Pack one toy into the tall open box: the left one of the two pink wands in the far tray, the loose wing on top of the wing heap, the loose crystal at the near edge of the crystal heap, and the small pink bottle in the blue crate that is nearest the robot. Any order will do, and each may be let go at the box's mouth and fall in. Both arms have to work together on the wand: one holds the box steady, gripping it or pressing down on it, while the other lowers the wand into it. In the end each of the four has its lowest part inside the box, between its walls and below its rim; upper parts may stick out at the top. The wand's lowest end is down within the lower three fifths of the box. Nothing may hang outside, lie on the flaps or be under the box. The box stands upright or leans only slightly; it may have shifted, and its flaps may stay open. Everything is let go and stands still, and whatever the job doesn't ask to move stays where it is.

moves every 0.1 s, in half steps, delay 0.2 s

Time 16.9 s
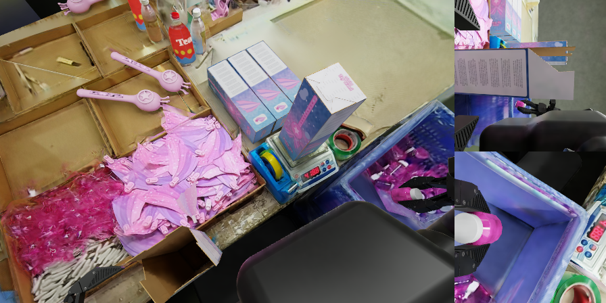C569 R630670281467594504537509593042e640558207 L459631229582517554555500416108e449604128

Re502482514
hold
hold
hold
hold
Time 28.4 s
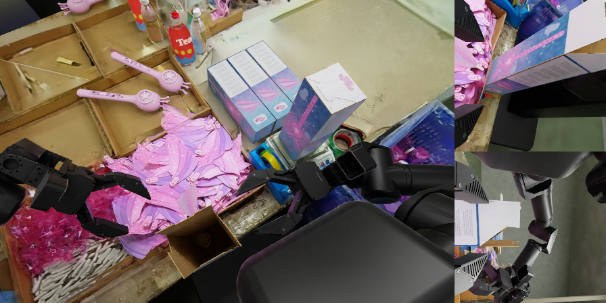C569 R507612262411483458457500590071e647609271 L450638264568568472443525421085e407569217

R500536504 L514524527509530518500
R500536500503498495500 L518528527509530518500
R501536503503500495536 L525534526509530518500
R501534503503500495536 L532536526509530518500
R504536502503500495529 L533536523507530517500
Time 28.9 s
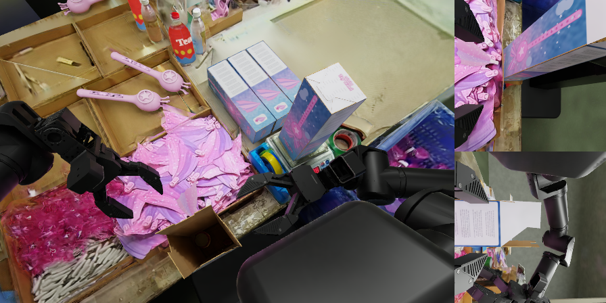C569 R507622262411488457456500590078e646612270 L453645271543582462418517445085e414568233

R505536503503500495513 L535536524507530517500
R506534501503498495500 L535538524509530518500
R507534499502498492500 L535538524509530518500
R504520502 L523520513505518509500
R505522503e503502490 L522518510504514506500
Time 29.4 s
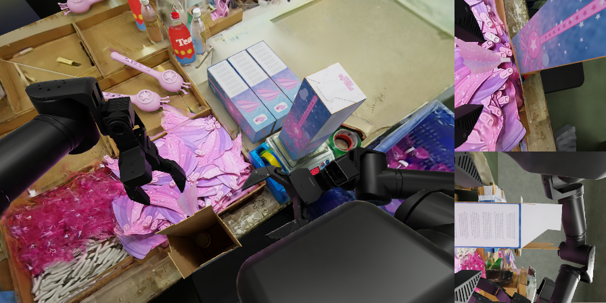C569 R508629262411493455455500589108e646613269 L459654277519590461406506468085e423568245

R507524503503500495500e501504489 L520524514506518510500
R507522503 L527524513505520509500
R504512502 L517514506502510505500
R501510503501500498500 L511514505502508505500
R502512501 L510514507504510506500
